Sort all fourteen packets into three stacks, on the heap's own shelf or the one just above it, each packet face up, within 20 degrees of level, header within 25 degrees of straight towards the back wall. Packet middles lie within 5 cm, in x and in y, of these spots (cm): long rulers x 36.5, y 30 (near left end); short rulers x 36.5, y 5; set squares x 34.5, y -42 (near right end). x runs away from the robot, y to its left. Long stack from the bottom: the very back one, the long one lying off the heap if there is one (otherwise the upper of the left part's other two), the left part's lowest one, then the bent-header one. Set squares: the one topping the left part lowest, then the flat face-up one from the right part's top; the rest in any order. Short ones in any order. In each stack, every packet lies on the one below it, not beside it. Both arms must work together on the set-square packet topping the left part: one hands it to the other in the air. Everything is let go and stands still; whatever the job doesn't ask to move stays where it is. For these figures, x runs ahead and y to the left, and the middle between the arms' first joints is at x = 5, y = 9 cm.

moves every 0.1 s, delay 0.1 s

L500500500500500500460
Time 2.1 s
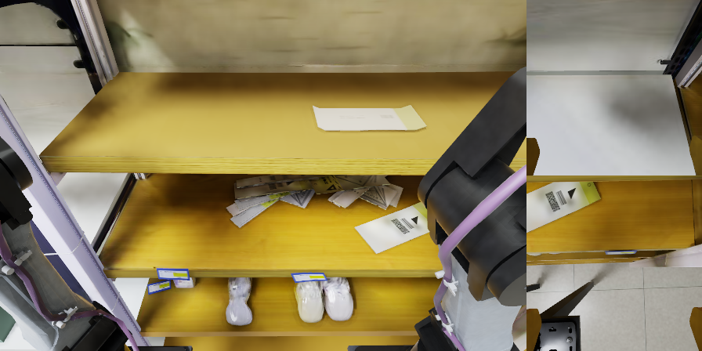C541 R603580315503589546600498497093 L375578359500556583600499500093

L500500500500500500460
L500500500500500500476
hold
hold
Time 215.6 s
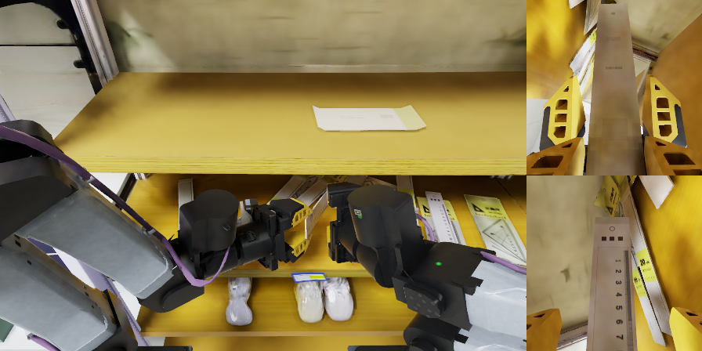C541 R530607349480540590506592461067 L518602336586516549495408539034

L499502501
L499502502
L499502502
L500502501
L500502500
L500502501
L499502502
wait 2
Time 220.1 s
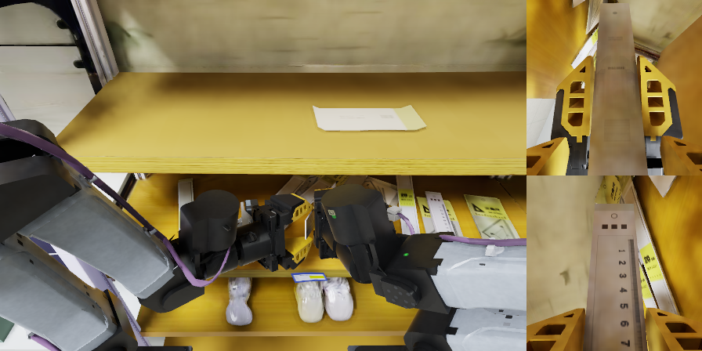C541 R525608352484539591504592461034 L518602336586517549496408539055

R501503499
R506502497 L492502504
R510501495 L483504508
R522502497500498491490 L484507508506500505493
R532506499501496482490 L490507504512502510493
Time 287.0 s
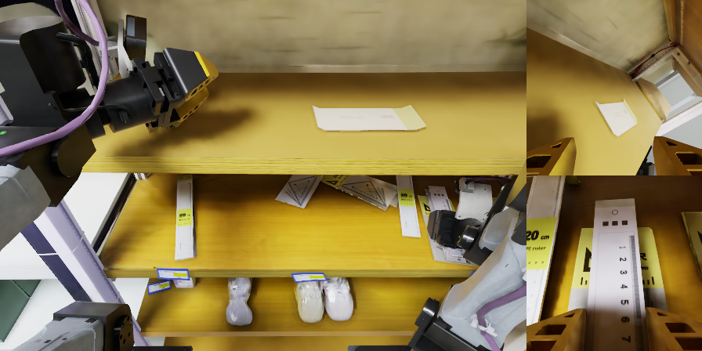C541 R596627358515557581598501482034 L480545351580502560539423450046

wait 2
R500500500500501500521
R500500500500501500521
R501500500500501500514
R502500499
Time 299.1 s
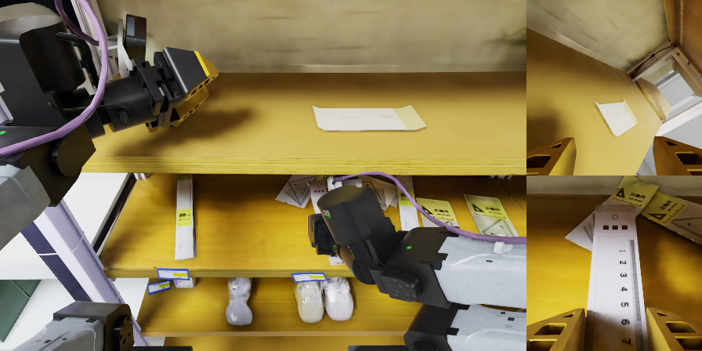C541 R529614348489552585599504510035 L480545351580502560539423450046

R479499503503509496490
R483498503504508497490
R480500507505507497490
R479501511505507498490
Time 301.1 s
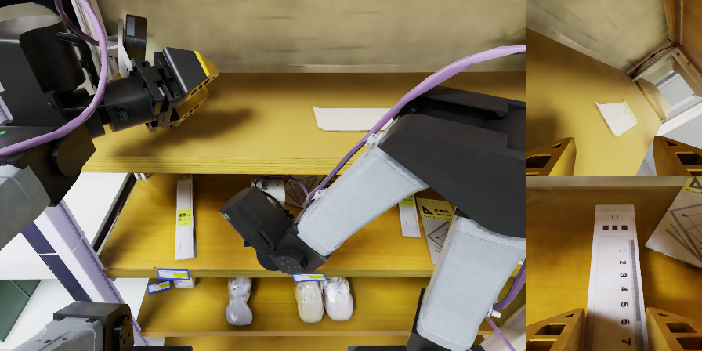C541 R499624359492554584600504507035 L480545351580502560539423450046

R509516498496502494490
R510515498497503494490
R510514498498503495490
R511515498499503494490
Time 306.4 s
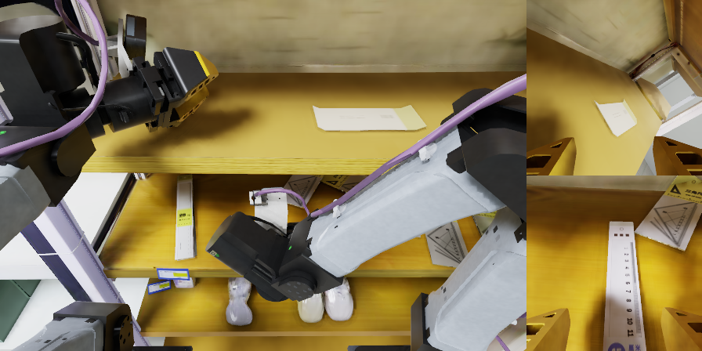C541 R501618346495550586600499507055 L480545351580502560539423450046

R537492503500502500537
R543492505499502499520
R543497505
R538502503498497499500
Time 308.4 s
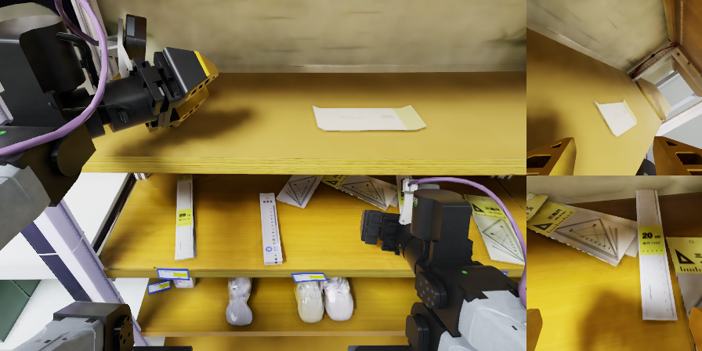C541 R566616350516548586598499482092 L480545351580502560539423450046

R525496495496492500500
R506492501498488501500
R507485502499487501500
R512481503500487501500
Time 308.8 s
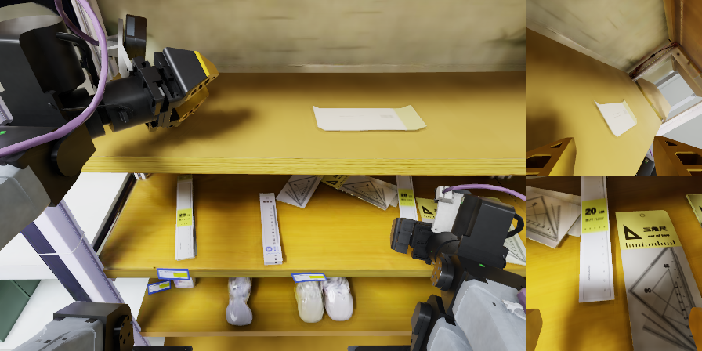C541 R579620345522557579597498475092 L480545351580502560539423450046

R517481501500490501500
R513489500500489501500
R506494500501487501500
R508497498501489501500
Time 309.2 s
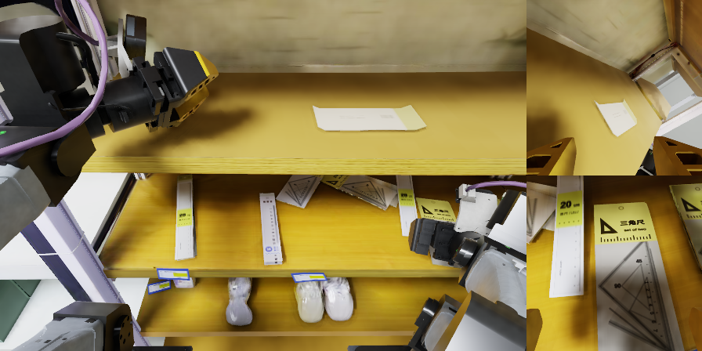C541 R587620342521563575596500473092 L480545351580502560539423450046

R504492503503489499500
R500490505505489498500
R499491506506490498500
R501493504506492498500
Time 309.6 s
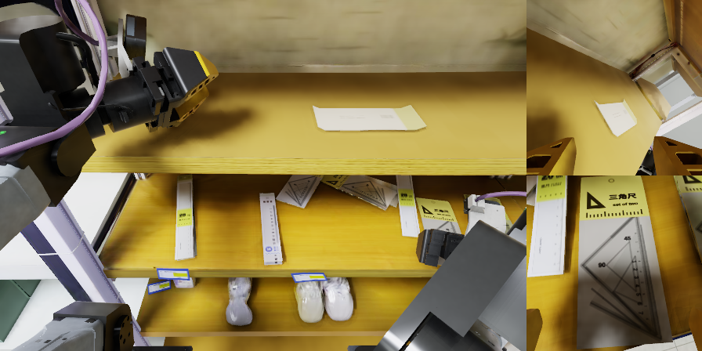C541 R590624338518567572597502475092 L480545351580502560539423450046

R500494505506492498500
R499494506506492498500
R499494506506492498500
R498495506506493498500
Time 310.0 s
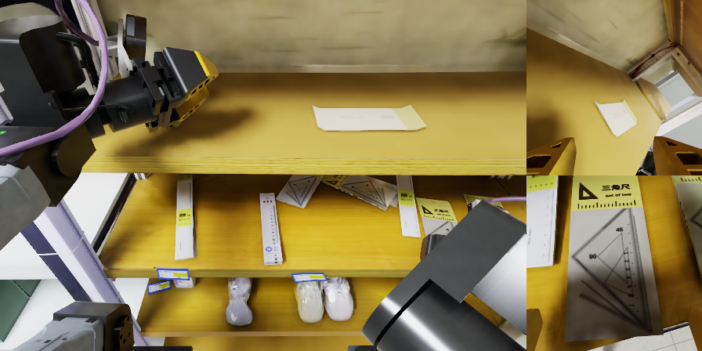C541 R591626336517569571597502475092 L480545351580502560539423450046

R498496506507493498500
R497495506507493498500
R496494507507493498500
R495492508507493498500
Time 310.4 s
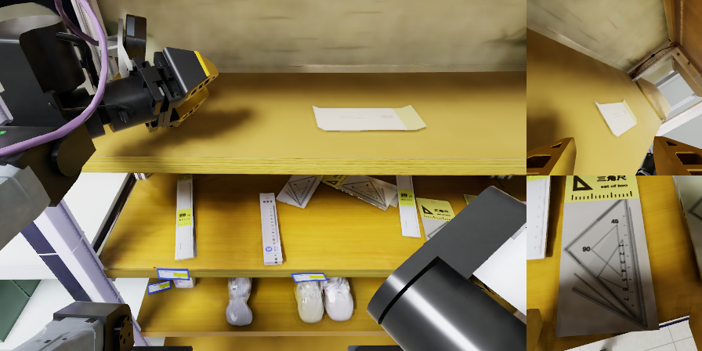C541 R592628335517569570597502475092 L480545351580502560539423450046

R495491509507493498500
R495491509507493499500
R495491509507494499500
R496492508506495499500
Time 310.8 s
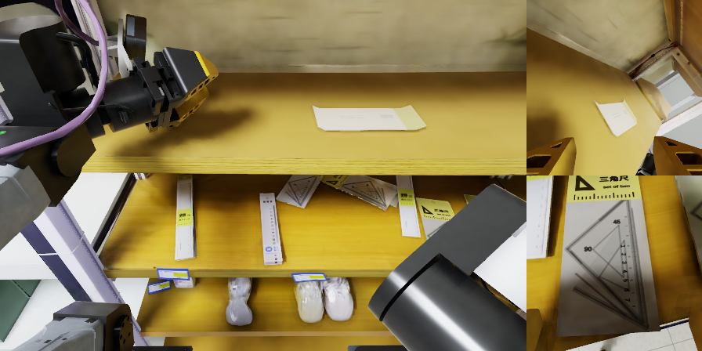C541 R592628336516568571597501477092 L480545351580502560539423450046

R496494506505496500500
R497496504503497500500
R498498502
hold
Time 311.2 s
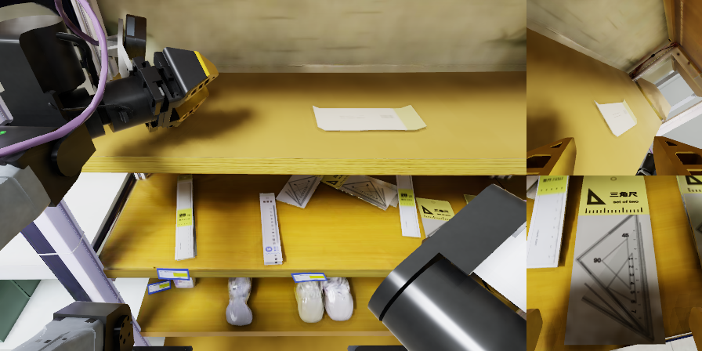C541 R591626338514565575598502481092 L480545351580502560539423450046

hold
hold
hold
R502501507
R504501515
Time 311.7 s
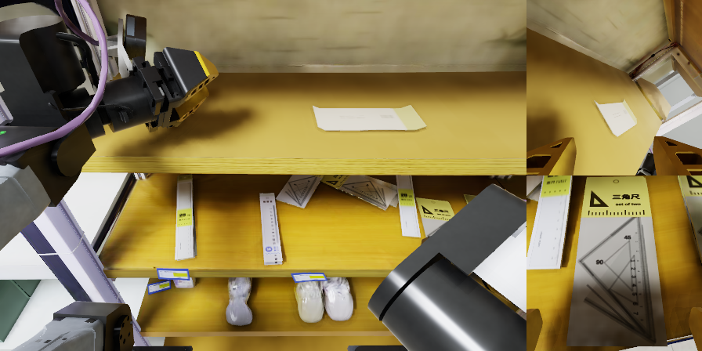C541 R591626338513564575598502482092 L480545351580502560539423450046

R506504520
R510506521500504500500
R514505515501506498500
R516503510502506496500
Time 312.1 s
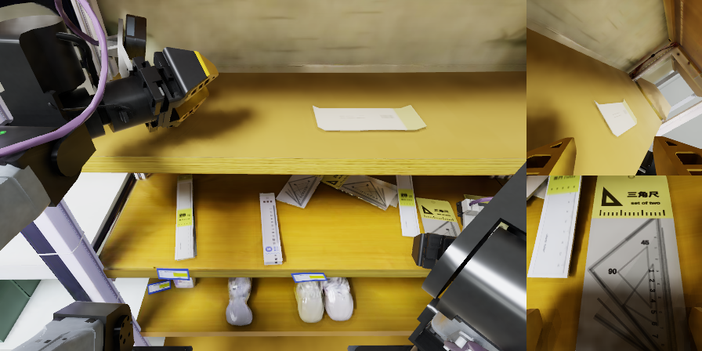C541 R589629342508566575599505485092 L480545351580502560539423450046

R513503506501506496500
R509505503500505497500
R507505502500504498500
R506506501499504499500
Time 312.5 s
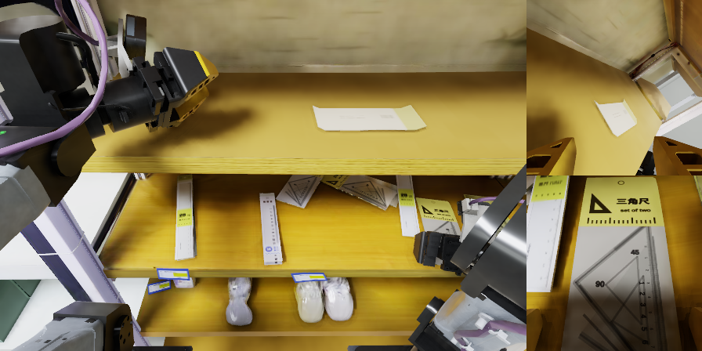C541 R591630344511564576599503483092 L480545351580502560539423450046

R505505501499503499500
R504503500499503499500
R503503499498503500500
R503503499498503500500
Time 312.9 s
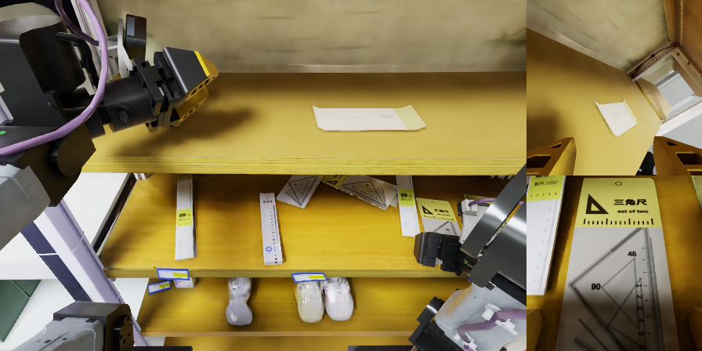C541 R592631345512563576599502483092 L480545351580502560539423450046

R503503499498503500474
R503503499498503500474
R502503499498503501486
R502503499498503501494
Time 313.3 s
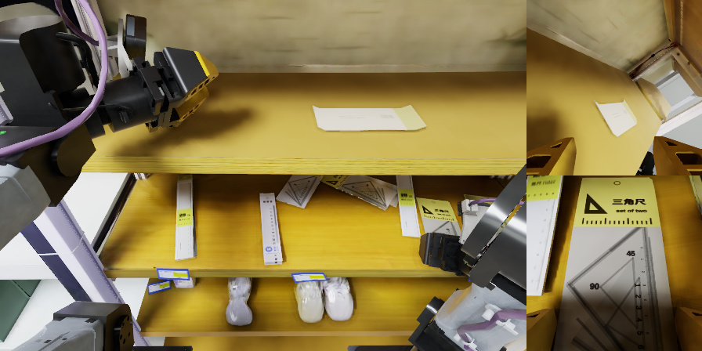C541 R592631345513563576598501482073 L480545351580502560539423450046

R501503499498502501494
R501503498499502501494
R500502498499501501504
R500502498
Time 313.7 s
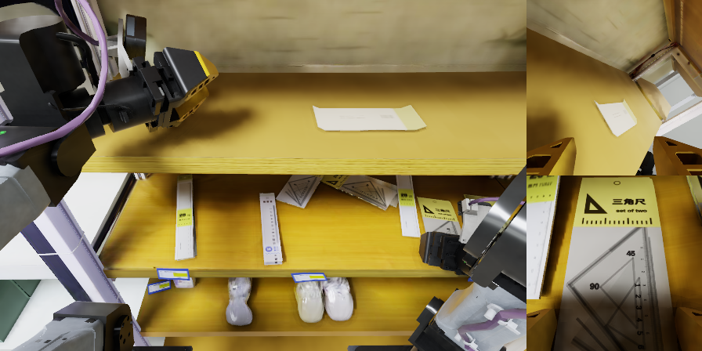C541 R593631345514563576598501481073 L480545351580502560539423450046

R499497498500500500500
R500492498502500500500
R499488499504500500500
R499484500505500499500
R499481501507499499500
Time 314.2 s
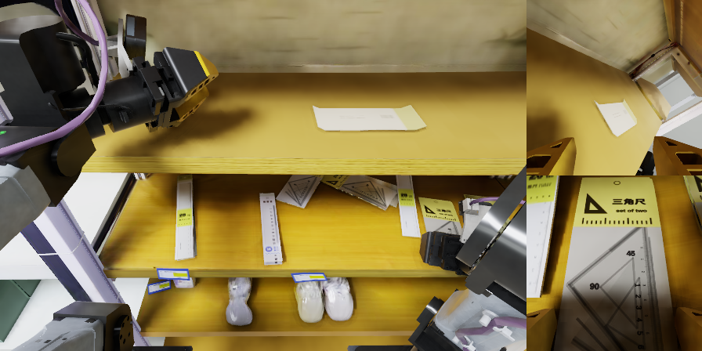C541 R593630345515563576598501480073 L480545351580502560539423450046

R498480501507499499500
R497485501506498500500
R495489502505497501500
R495493503504496502500
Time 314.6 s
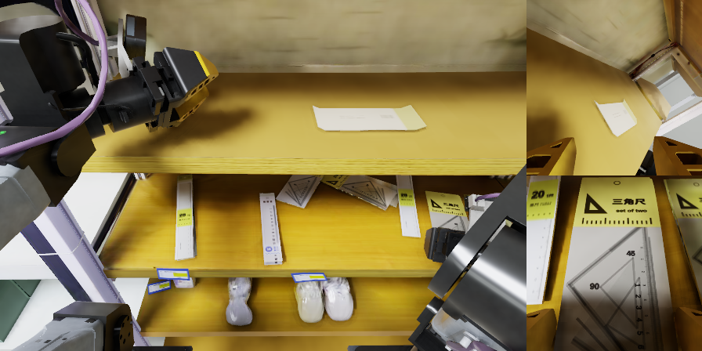C541 R594626344518560578597499478073 L480545351580502560539423450046

R495492503504496502500
R495492504505496501500
R496491504505496501500
R497491504504497500500
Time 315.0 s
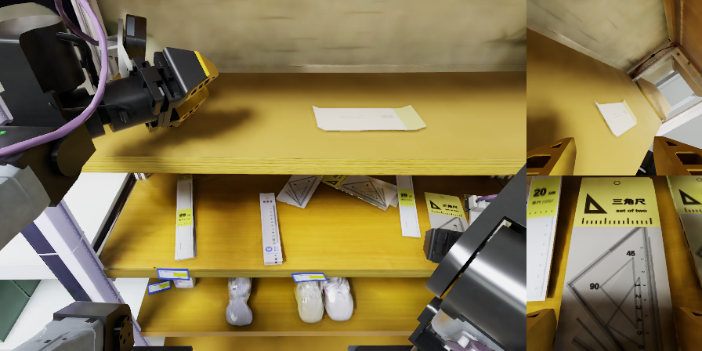C541 R593626344517561578598501478073 L480545351580502560539423450046

R498492504503498499500
R499495503
R500497502
hold
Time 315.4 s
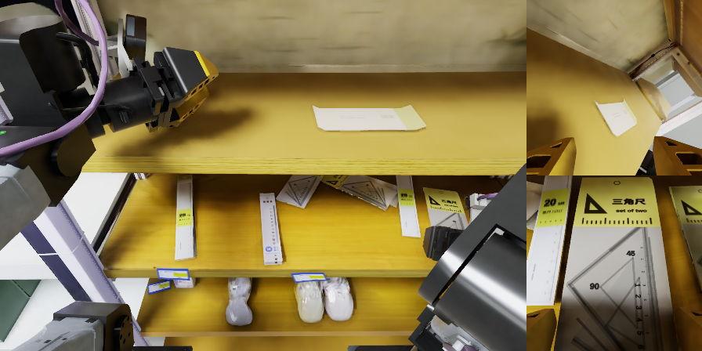C541 R593625345515558580598502480073 L480545351580502560539423450046

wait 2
R503496501
R506494502501500499500
R511487504
R515481507502500498500
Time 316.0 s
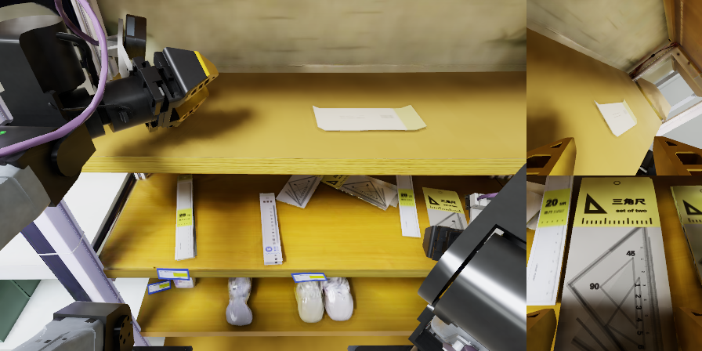C541 R593624345515558580598502480073 L480545351580502560539423450046

R521478507502501498500
R524479506501501497500
R532486503
R538491501498500498500
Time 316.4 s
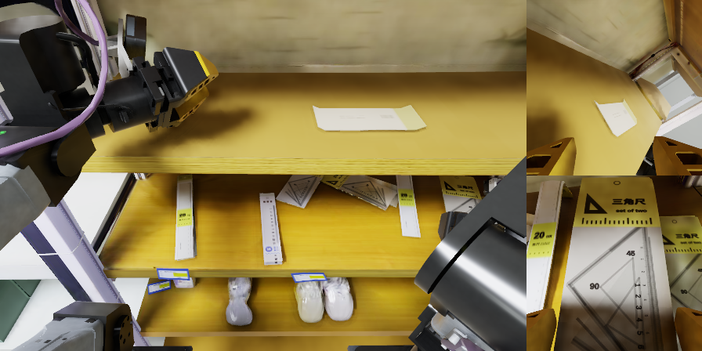C541 R600616347518555582598500478073 L480545351580502560539423450046

R541496498
R539498498499497498500
R533505499500495499500
R527512500500494500500
